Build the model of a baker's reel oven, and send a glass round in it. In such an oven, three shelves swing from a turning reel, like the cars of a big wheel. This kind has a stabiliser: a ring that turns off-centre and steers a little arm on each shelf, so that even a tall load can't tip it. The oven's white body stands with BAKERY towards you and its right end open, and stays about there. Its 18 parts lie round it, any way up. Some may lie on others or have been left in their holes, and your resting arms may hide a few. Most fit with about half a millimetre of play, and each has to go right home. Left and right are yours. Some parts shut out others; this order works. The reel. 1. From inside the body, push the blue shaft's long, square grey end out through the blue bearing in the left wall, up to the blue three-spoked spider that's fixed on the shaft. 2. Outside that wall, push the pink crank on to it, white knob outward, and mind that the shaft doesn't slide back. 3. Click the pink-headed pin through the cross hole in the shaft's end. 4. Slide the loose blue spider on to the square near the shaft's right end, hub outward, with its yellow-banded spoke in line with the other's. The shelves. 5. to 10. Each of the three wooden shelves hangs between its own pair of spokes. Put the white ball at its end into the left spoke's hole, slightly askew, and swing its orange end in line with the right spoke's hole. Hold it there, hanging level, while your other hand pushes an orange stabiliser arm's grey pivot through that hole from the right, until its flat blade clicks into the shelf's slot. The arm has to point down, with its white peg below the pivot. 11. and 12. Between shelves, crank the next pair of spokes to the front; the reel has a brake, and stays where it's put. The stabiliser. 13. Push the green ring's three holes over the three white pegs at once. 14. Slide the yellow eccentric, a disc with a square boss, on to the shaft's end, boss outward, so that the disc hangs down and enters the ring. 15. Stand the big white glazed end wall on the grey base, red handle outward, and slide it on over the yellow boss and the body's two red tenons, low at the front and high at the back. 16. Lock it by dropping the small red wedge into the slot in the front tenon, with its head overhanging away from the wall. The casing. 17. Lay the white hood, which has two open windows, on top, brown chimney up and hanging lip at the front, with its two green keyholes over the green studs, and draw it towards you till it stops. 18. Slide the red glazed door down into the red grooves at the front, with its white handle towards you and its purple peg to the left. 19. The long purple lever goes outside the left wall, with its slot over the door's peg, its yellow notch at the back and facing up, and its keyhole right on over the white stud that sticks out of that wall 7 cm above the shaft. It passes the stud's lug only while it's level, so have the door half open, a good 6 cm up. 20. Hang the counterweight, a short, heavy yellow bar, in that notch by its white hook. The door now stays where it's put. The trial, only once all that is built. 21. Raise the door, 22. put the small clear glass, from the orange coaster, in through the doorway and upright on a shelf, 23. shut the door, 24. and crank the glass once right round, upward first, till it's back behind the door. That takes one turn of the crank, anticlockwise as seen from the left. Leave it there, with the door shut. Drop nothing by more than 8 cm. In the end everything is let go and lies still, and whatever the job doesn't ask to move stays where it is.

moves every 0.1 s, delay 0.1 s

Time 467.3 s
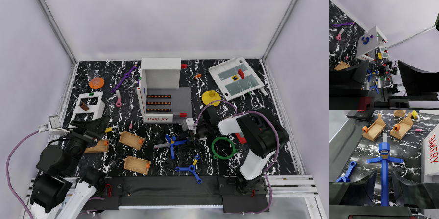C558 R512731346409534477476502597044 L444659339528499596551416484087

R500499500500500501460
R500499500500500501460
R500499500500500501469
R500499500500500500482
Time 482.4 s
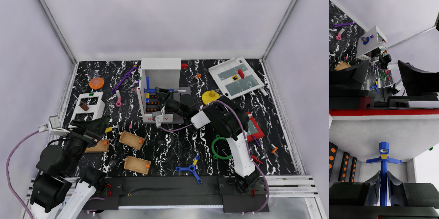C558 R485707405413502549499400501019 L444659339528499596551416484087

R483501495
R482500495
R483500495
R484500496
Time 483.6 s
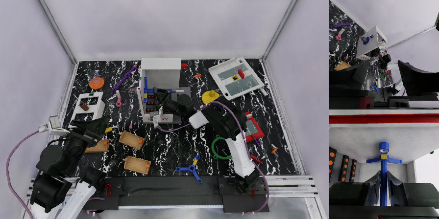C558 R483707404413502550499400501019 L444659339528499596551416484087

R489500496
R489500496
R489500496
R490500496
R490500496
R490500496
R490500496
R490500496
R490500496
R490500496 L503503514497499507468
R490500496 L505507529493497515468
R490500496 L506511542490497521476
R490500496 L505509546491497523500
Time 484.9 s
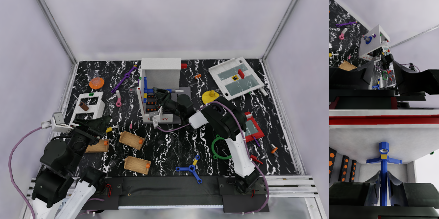C558 R482707404413502550499400501018 L446662343527508596558419490056

R490500496 L501498532498498517500
R490500496 L501493528501500516500
R490500496 L500491529502501516500
R490500496 L500490529502500514500
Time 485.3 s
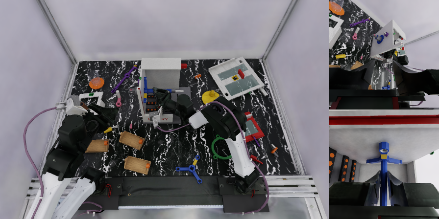C558 R482707404413502550499400501018 L447670355521526594573431503055

R490500496 L499499535499501515500
R490500496 L497504535498501516500
R490500496 L495500533500501515500
R490500496 L497501534499502515500
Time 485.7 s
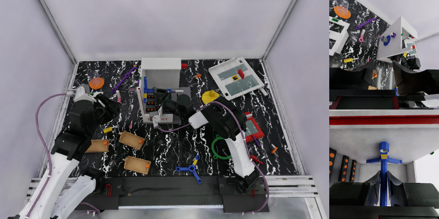C558 R482707404413502550499400501018 L446676365516539591583445509055

R490500496 L496504535499503514500
R490500496 L495504535499503514500
R490500496 L493507536499503513500
R490500496 L494510535498504513500
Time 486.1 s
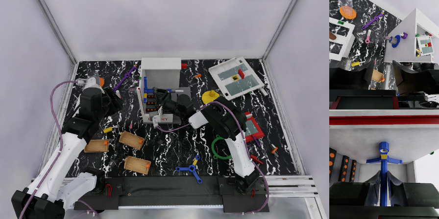C558 R482707404413502550499400501018 L445685375511551585590459513055

R490500496 L493511535498505513500
R490500496 L495502527501504510500
R490500496 L495503526501505509500
R490500495 L494506527500505509500
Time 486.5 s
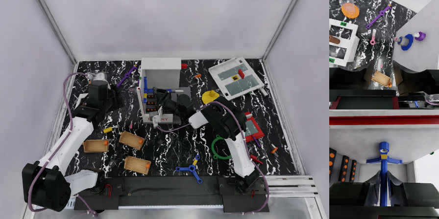C558 R482707404413502550499400501018 L443695382506560579595472513055

R490500495 L491513532498505510500
R490500496 L492510527498504508500
R490500496 L492513524498505508500
R490500496 L492512525499506508500
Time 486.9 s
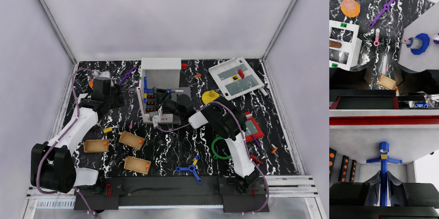C558 R482707404414502550499400501018 L440704388503568573598482512055

R490500496 L491515528498506508500
R490500496 L492512525499505507500
R490501496 L493510521499505506500
R490500495 L494504519501505505500
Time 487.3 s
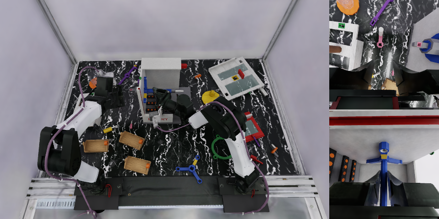C558 R482707404414502550499400501018 L437714393500574567599491509055

R491500496 L494502519502504504500
R491500496 L494502517502504503500
R491501495 L495500515502503503500
R491500496 L496497515502503502500
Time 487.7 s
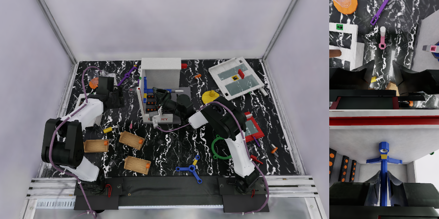C558 R482707404414502550499400501018 L435719395499577564600496507055

R491500496 L497496514502502502500
R491500496 L497495514503502501500
R491500496 L497496513503502501500
R491500496 L497496513502502501500
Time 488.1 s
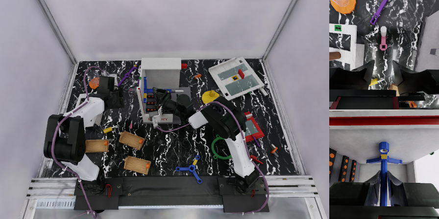C558 R482707404414502550499400501018 L435722396498578563600498505055

R491500495 L498495512
R491500495 L499492512503501500500
R491501496 L499490510504501500500
R491501496 L499488510504501499500
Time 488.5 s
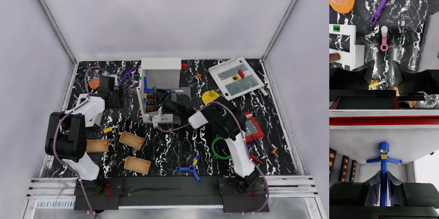C558 R482707404414502550499400501018 L434724397498579561600500504055

R491500495 L499488510504501499500
R491500495 L499488510504501499500
R491500496 L500489508504500500500
R491500496 L501493506
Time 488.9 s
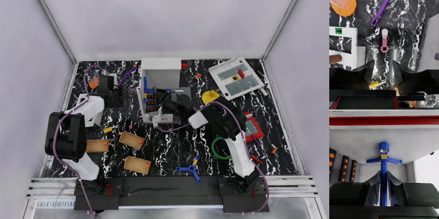C558 R482707404414502550499400501018 L434722398498578563600499504055

R491500496 L501496502
R491500495 L501497501
R491500495 L501498501
R491500496 L501498500
R491500495
R491500495
R491500496
R491500496 L500509510503500499500
R491501496 L501517518505501499500
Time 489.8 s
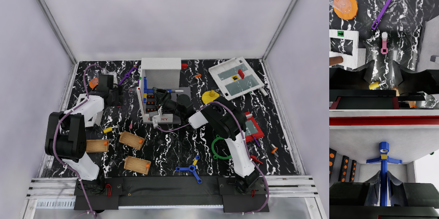C558 R482707404414502550499400501018 L434721399498576564600499504055

R491500495 L501521520506501499500
R491500495 L501530513502501500500
R491500496 L500532505499500501500
R491500496 L499532500497500501500
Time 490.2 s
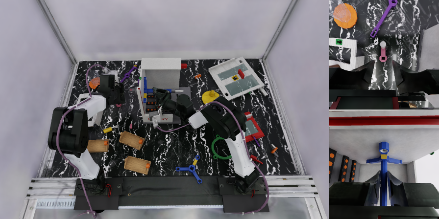C558 R482707404414502550499400501018 L435724406499572570600498503055

R491500496 L499532496495500501500
R491500496 L498530493495500501500
R491500495 L499526492495500500500
R491500495 L498524491495500500500
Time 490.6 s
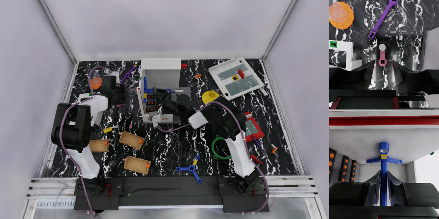C558 R482707404414502550499400501018 L435728408499572570600498503055

R491500496 L498525491494500500500
R491500496 L498527490494500501500
R491500496 L497529490494500501500
R491500496 L497526490494500501500
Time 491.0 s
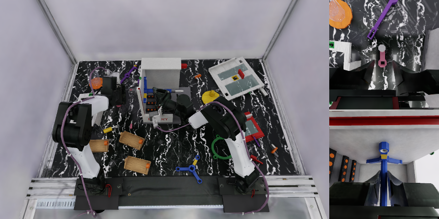C558 R482707404414502550499400501018 L435731408499572569600498503055

R491500495 L497522490494500501500
R491500495 L497520489495500501500
R491500496 L497518489495500500500
R491500496 L497518489495500500500
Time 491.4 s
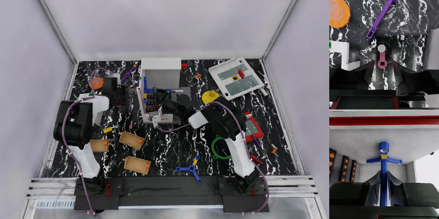C558 R482707404414502550499400501018 L435732409499573569600499503055

R491500496 L497518489495500501500
R491500495 L497517489495500501500
R491501496 L498512492496500500500
R491500496 L499505496
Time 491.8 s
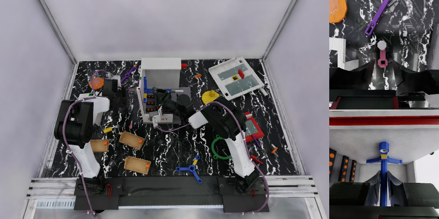C558 R482707404414502550499400501018 L434736406499575566600499503055

R491500496
R491500496
R491500495
R491500495
R491500496
R491500495 L500500499500500500460
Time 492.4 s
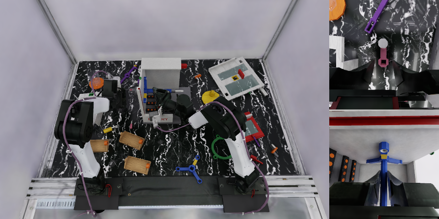C558 R482707404414502550499400501018 L434737406499575566600499503055

R491501496 L500500500500500500460
R491500496 L500500500500500500460
R491500496 L500500499500500500474
R491500495 L499500499500500501474
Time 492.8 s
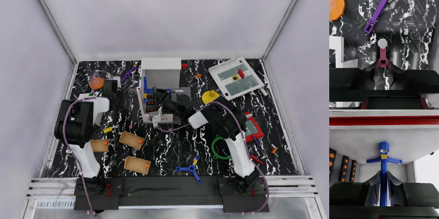C558 R482707404414502550499400501018 L434736406499575566600499503028

R491500496 L499500499500500501474
R491501496
R491500495
R491500496
R491500496
R491500496
R491500496
R491500495
R491500496
R491500496
R491500496
R491500495
R491500495
R491500496
R491500496 L505488496498500497490
R491500496 L509477492496501494490
R491500496 L514472499499500486490
R491500495 L519467511504499480490
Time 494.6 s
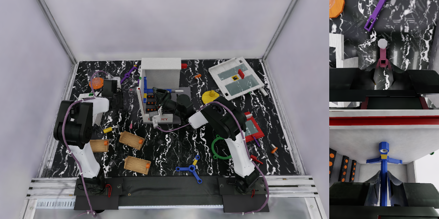C558 R482707405414502550499400501018 L434736404500577563600498502028

R491500495 L523465525510498474490
R491500496 L523464531512497470490
R491501495 L521462532513496468490
R491500496 L521460533514496467490
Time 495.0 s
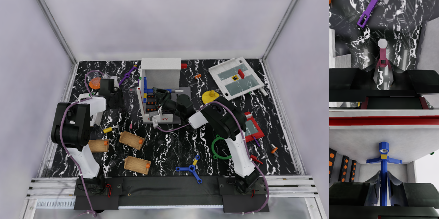C558 R482707405414502550499400501018 L439733403513577563598480504028

R491501496 L519459532514497467490
R491500496 L519459530513498467490
R491500495 L517460527512498467490
R491500496 L516461525511499468490
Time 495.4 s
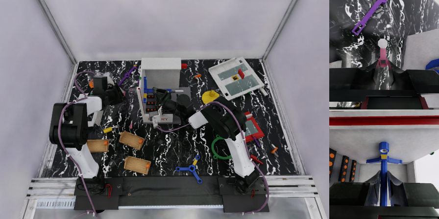C558 R482707405414502550499400501018 L442727409528566569588454508028

R491500495 L514463523511499468490
R491500495 L513465520510500468490
R491500496 L512468517509501468490
R491500496 L511468514509502468490
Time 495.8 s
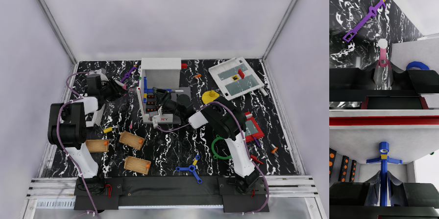C558 R482707405414502550499400501018 L444720413541551575573432507028

R491500496 L510467512509503468490
R491501495 L510465510509504468490
R491500495 L508464506509505468490
R491500496 L508463502508507469490
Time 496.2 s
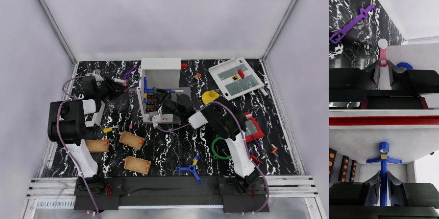C558 R482707405414502550499400501018 L445715416552536578551414505028

R491500496 L507464496508509470490
R491500496 L506464493507510471490
R491500495 L504471488506511473490
R491500495 L502477484503511475490
